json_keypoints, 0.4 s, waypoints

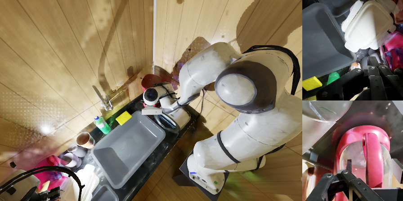R 524 -373 213, 36 -36 -86, 70 71 0, 65. L 382 263 405, 19 -9 -98, 43 90 0, 0. Camera 150 0 921, 43 -43 -79, -71 -70 0
{"right": {"points": [480.3, -330.1, 315.9, 493.9, -403.2, 212.6, 553.6, -342.7, 212.6]}, "left": {"points": [359.6, 273.5, 522.3, 386.4, 272.0, 405.0, 377.9, 253.9, 405.0]}}

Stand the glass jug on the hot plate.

{"right": {"points": [461.9, -313.1, 354.3, 475.8, -386.2, 251.1, 535.3, -326.1, 251.2]}, "left": {"points": [359.6, 273.5, 522.4, 386.5, 272.0, 405.0, 377.8, 253.6, 405.0]}}
